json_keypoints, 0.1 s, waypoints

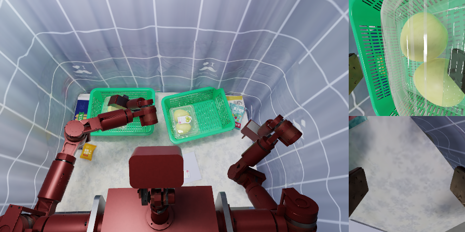R 334 -416 122, -1 0 -100, -69 -72 1, 74. L 525 233 124, 26 60 -76, -13 -76 -64, 74. Camera 70 -26 1187, 35 -2 -94, -2 -100 2
{"right": {"points": [335.5, -415.1, 241.9, 366.2, -381.7, 121.3, 301.4, -449.8, 122.6]}, "left": {"points": [493.8, 161.4, 214.7, 519.0, 197.6, 93.7, 531.2, 268.7, 153.9]}}

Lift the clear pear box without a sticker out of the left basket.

{"right": {"points": [335.6, -414.5, 241.7, 366.2, -380.8, 121.1, 301.4, -448.9, 122.3]}, "left": {"points": [497.3, 182.6, 234.5, 522.3, 214.4, 112.1, 534.6, 287.6, 169.8]}}
